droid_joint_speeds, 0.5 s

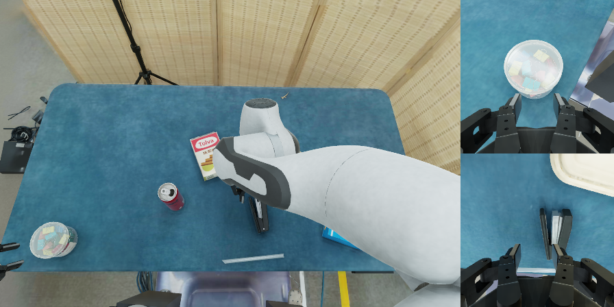R joints 12 17 12 -126 5 119 -34, 396 -47 95, -43 -4 -90, 17 -98 -3, 41. L joints 32 12 45 -139 -38 115 114, 171 594 101, 34 -47 -82, -81 -59 0, 41. Camera 209 17 840, 40 1 -92, 9 -100 2

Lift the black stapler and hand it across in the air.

[-0.02, 0.05, -0.02, -0.01, -0.03, 0.07, -0.06, 0.51, 0.00, 0.00, 0.00, 0.00, -0.01, 0.00, 0.01, 0.51]
